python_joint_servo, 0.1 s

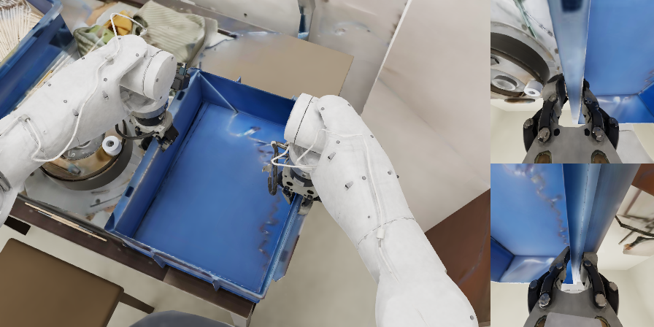R joints 2 -99 -20 -34 25 41 80, 471 12 108, -17 1 -99, 0 -100 -1, 11. L joints -164 50 162 -66 12 21 -87, 480 312 108, -9 0 -100, -3 -100 0, 21. Camera 180 -4 996, 34 14 -93, 38 -92 0
right.servo_j([0.041, -1.722, -0.354, -0.585, 0.438, 0.719, 1.403])
right.gripper.move(0.011)
left.servo_j([-2.868, 0.867, 2.834, -1.147, 0.207, 0.359, -1.523])
left.gripper.move(0.021)

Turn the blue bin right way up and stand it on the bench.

right.servo_j([0.038, -1.719, -0.354, -0.584, 0.439, 0.723, 1.398])
right.gripper.move(0.051)
left.servo_j([-2.863, 0.868, 2.833, -1.144, 0.207, 0.362, -1.520])
left.gripper.move(0.050)
